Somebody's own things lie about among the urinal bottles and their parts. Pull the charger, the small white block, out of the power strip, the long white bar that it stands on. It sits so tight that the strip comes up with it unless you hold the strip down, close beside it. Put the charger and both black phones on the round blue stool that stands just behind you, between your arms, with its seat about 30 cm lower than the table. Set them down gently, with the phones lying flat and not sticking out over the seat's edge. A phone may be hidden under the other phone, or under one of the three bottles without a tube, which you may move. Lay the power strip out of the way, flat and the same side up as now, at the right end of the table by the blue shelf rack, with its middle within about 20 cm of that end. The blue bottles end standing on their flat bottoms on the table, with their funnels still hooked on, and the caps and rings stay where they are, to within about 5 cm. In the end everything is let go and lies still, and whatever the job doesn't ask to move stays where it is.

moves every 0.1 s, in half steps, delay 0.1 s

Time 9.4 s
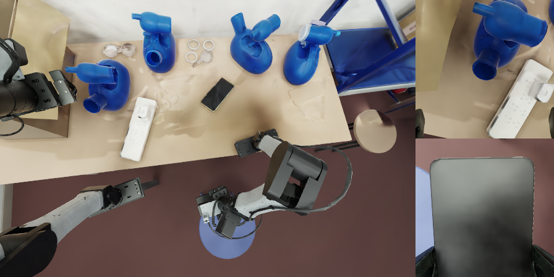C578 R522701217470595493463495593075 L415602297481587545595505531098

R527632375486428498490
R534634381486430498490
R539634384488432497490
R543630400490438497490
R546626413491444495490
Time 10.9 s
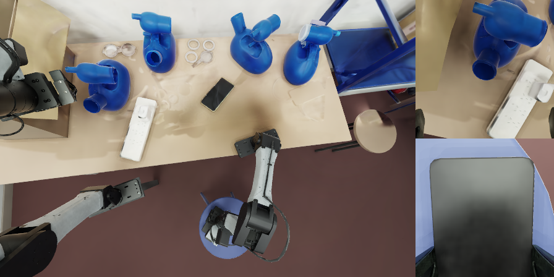C578 R527748181481594470417501555075 L415602297481587545595505531098

R520528518502496494490
R520526518502496494490
R518524517502496494490
R515514512503496495490
R511506507
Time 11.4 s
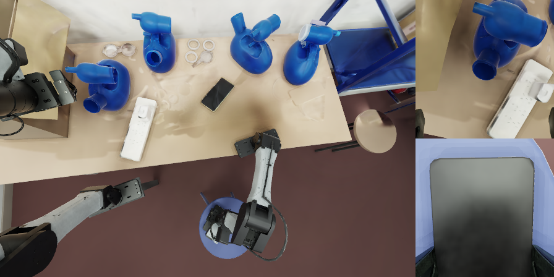C578 R528750182483594470416502555075 L415602297481587545595505531098

R505500503
R503500505
hold
hold
hold
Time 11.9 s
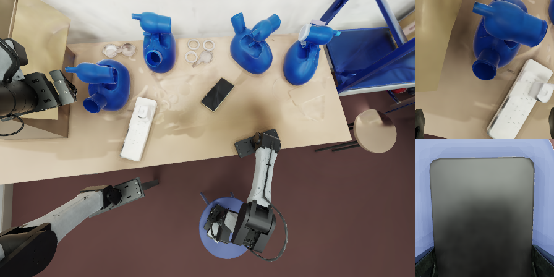C578 R530751182485594471415503553075 L415602297481587545595505531098

hold
R498502499
R498506499
R498508499
R498510499
R498510499500502500520
R499506498499502502520
R497504497498502501518
R498504499
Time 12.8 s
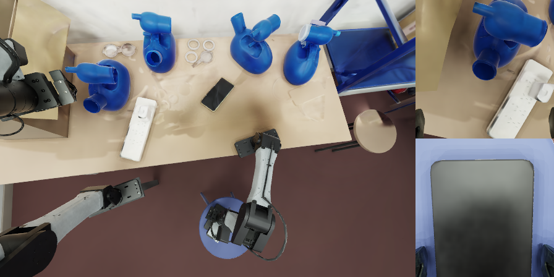C578 R530752183485594471415503553092 L415602297481587545595505531098

R498506501
R499506504
R497490495
R493472486
R483444479502506501500
R473416470502510501500
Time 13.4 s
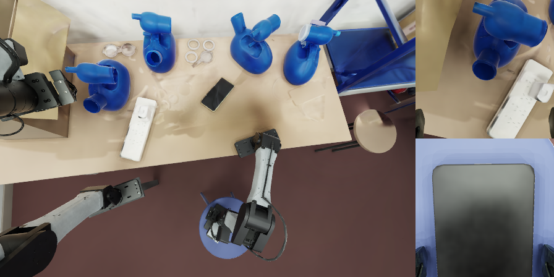C578 R530752182485594471415503553093 L415602297481587545595505531098

R445378481499532504500
R423356500498552506500
R409358540501572504500
R405372576505584503500
R410386598510588503500
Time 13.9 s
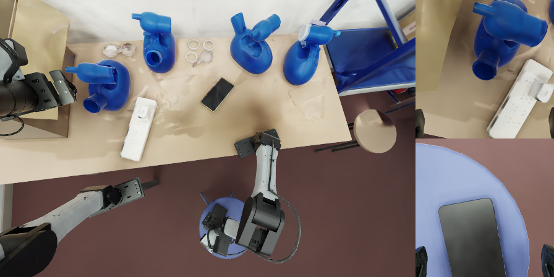C578 R521731181477593473429503570093 L415602297481587545595505531098

R416390606510590503500
R416388606509590505500
R415386610509592506500
R415388618508592508500
R415388624508592508500
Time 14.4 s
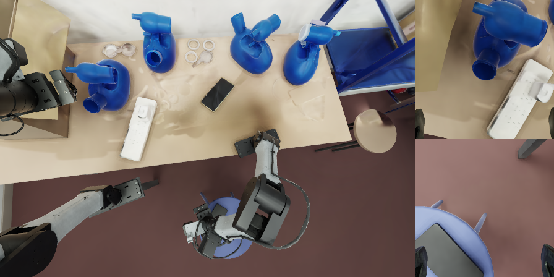C578 R505711198465593491475500597093 L415602297481587545595505531098

R414388626510590511500
R412384626510590511500
R416384627509588513500
R421384632509588513500
R428388636509588513500
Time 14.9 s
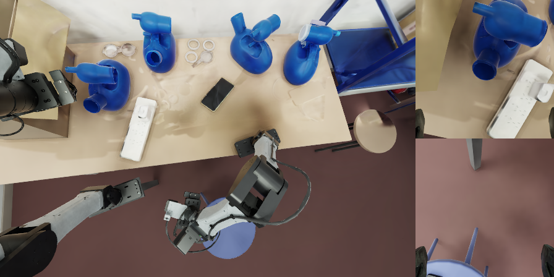C578 R489694218462591514529498596093 L415602297481587545595505531098

R432390637509588513500
R436394638507588514500
R438396639507588514500
R441402642506586516500
R443408642506586516500
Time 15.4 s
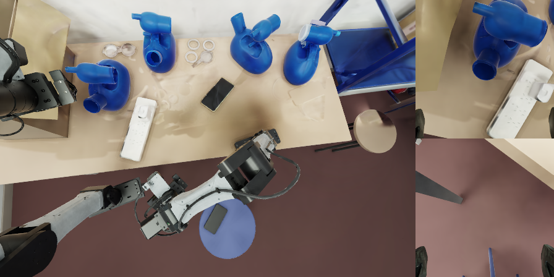C578 R473677239467589532575504566093 L415602297481587545595505531098

R450424646507584514500
R454438647505584512500
R456450650505582512500
R454452647502582515500
R461456639504574516500
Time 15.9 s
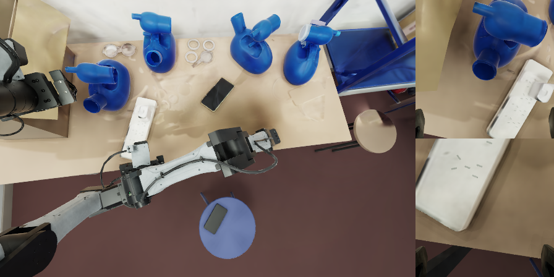C578 R458664259473586543595518524093 L415602297481587545595505531098

R470460629504568516500
R489470603506554510500
R501478581507542504500
R515488552509526498500
R520492532508516494500
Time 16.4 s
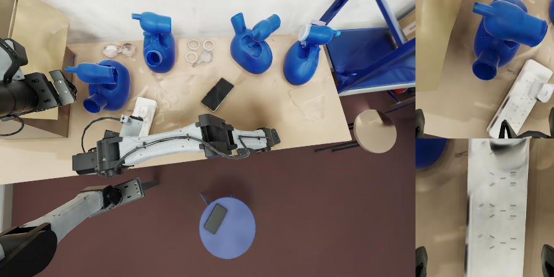C578 R446658279479584550593533484093 L415602297481587545595505531098

R525496523508508492500
R521494522508506492500
R519494522508506494500
R519496522508506492500
R516496519508504494500
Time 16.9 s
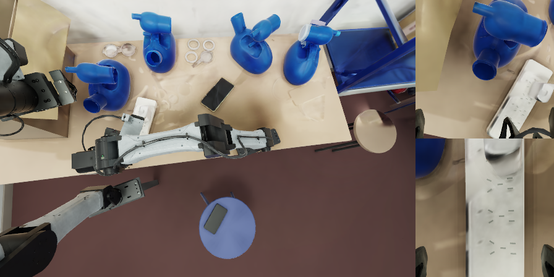C578 R447658280481584551592533481093 L415602297481587545595505531098

R510496515505502495500
R506498510
R503498505
hold
hold
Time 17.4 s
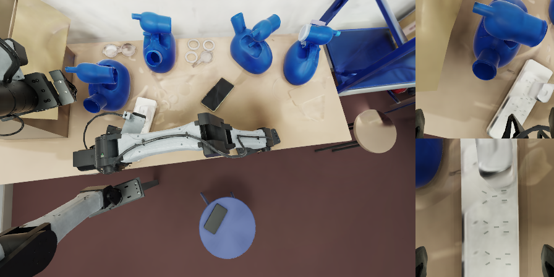C578 R449657282484583554593531480093 L415602297481587545595505531098

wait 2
R496516501499500498500
R490534506499502496500
R485564510498502491500
R481590516499504487500
R484592514498502485500
R487582509497502489500
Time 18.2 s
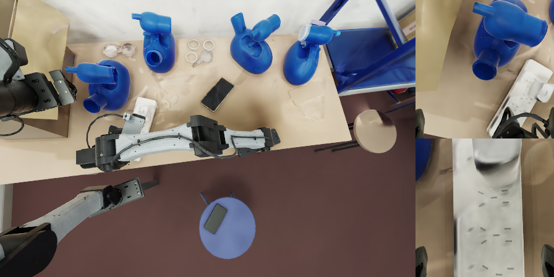C578 R447667284489583555594527478093 L415602297481587545595505531098

R495554503496500491500
R497534497495498495500
R499518496496494493500
R505512495499490489500
R514512493503486482490
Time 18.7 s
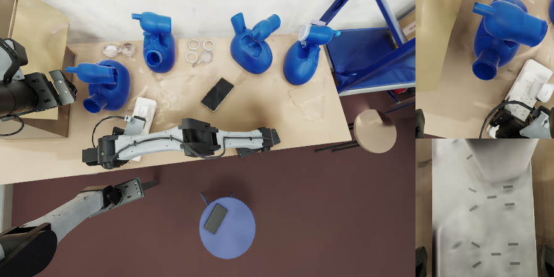C578 R446676286494583556595522478093 L415602297481587545595505531098

R524514494507482475490
R531516494510478470494
R532514496513476468500
R531514494512478470500
R533516492512480470500
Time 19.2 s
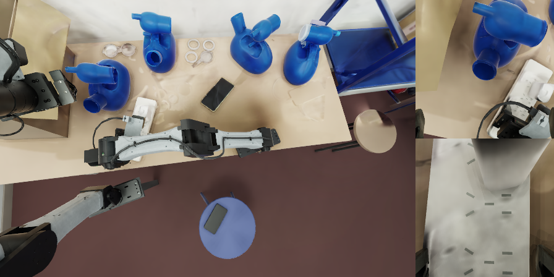C578 R448676287497581559598514487084 L415602297481587545595505531098

R532518490509484475500
R529520491506488479500
R525518490503492482500
R517508490499494487500
R513506489499494489500
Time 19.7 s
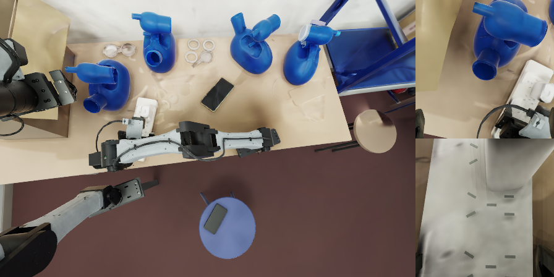C578 R451677288499578563599507492084 L415602297481587545595505531098

R513506489499494489500
R513504489499496489500
R513506489498498491500
R509506490498498493500
R503506495
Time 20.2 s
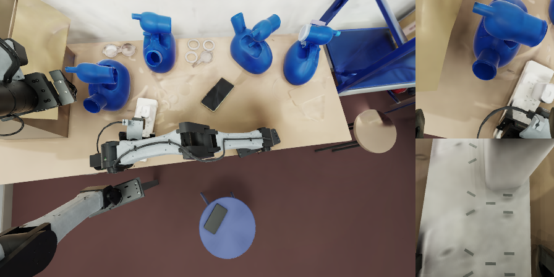C578 R452676287501578563600503495084 L415602297481587545595505531098

R499506496
R499506498
R496504499
hold
hold
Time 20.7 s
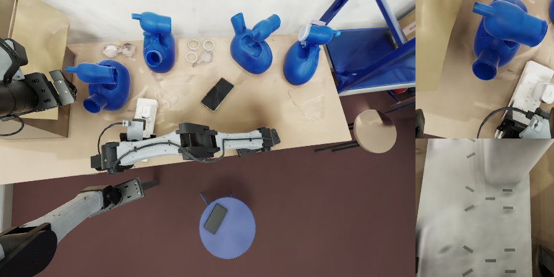C578 R453677286502578562600501495084 L415602297481587545595505531098

R496498501
R496496501
R496496501
R496496501
R496496501
R498496501
R498498501
R498498501
R498498501501500502460
R498498501501500502460
R499498502502500501460
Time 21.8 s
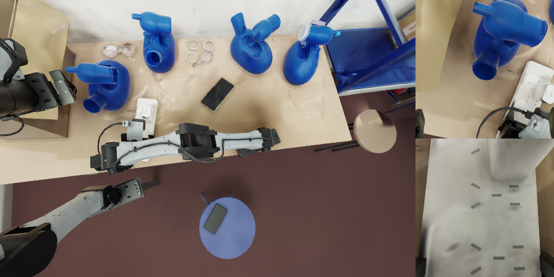C578 R452678286502579562600502495073 L415602297481587545595505531098

R499498502502500501460
R499498502502500501460
R501480502
R501460502
R509446505502488501490
R517432507501478502490
R530426510501458502490
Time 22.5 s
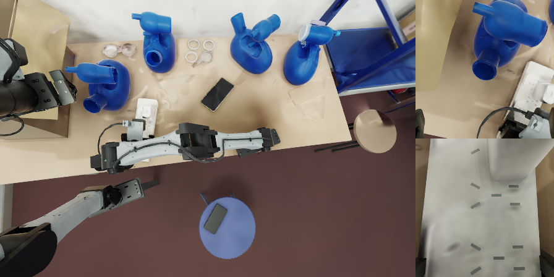C578 R453678286502579561600501495073 L415602297481587545595505531098

R528418512500444508490
R517420513499430518490
R505426514500420525490
R498442514499416527490 L506506500502508499500
R493454512499412529490 L511514499505516497500
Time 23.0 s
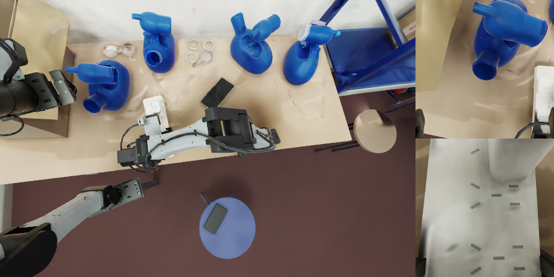C578 R471673289488582556594491532073 L415602297481587545595505530098

R484458512499412529490 L523526498510534492500
R481456509500412531490 L531528500519548491500
R474452497498410531490 L543532503526564488500
R476454487497408528490 L554536508531576485500
R476454483495406528490 L563540513535584485500
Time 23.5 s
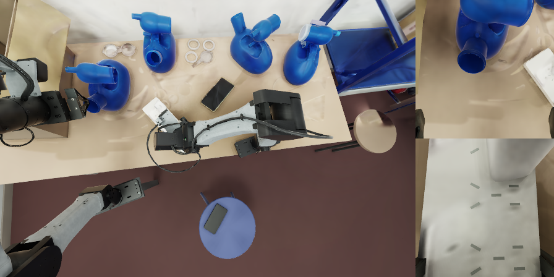C578 R483674295464584540568495573073 L419612294496587549600499509098

R480454480495404526490 L568542516537586485500
R483456477495402526490 L574542516541588486484
R488458474497402526490 L577540512545588485484
R485464471497408528490 L578540511546588483491
R484468473497416528490 L578538509548588482500
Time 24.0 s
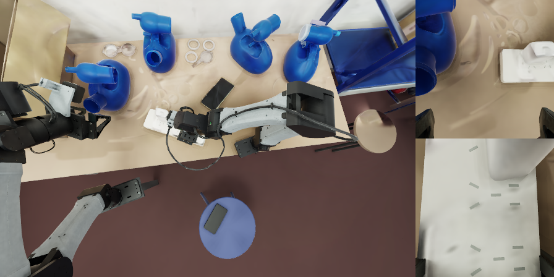C578 R490675296451586513526501597073 L430627291530579553592490462083

R474478472497432528490 L581540507548588482500
R470488471497444526490 L581546505547588479500
R466494472495460526490 L584550504545586479500
R465498476496472524490 L586552502545586479500
R465496482494480521490 L585546500545580479488
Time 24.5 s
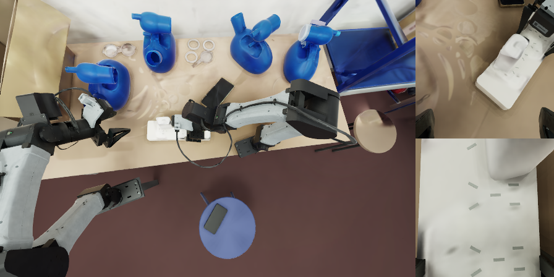C578 R491677295446584497497502600073 L443642290563566541561491422083

R469496483493484519490 L579540498543574478488
R475496485492488514490 L563524498536558481493
R479496486494490513490 L550512499532544482500
R483496487495490511490 L532498498523528485500
R485496488495492509490 L522490496516516488500
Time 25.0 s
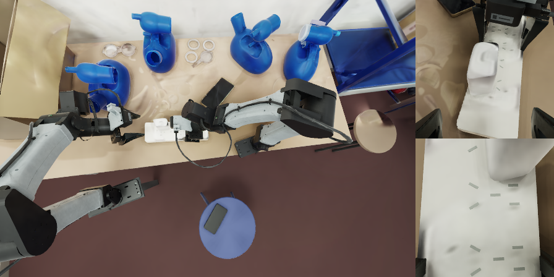C578 R488678294443582495493502600073 L454652289579556524529500404070

R487496488495492509490 L516486494509508488500
R487496488495492509490 L514486493505506489500
R488496491496492507490 L512486493503506488500
R490496491497494505490 L512486493501504490500
R493496494497496503490 L510488494501504490500
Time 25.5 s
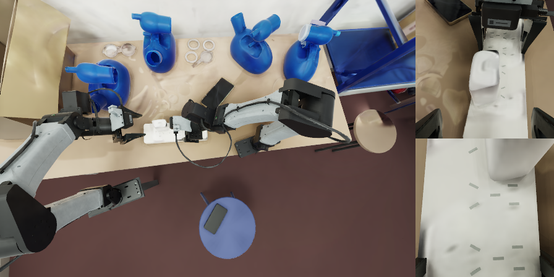C578 R487678294441580492491503600072 L455652289582552523523507403070

R497496495 L507492496500502494500
R499498498 L503496497
R499498498
hold
hold
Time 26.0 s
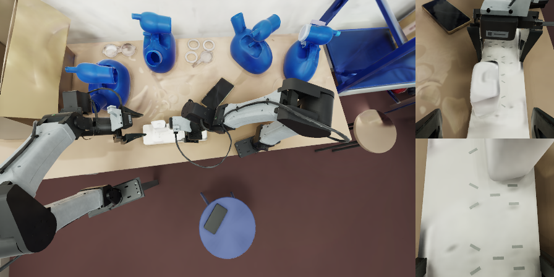C578 R486678293440580491489503599072 L456650289584549523522507403070

hold
hold
hold
hold
L509514505
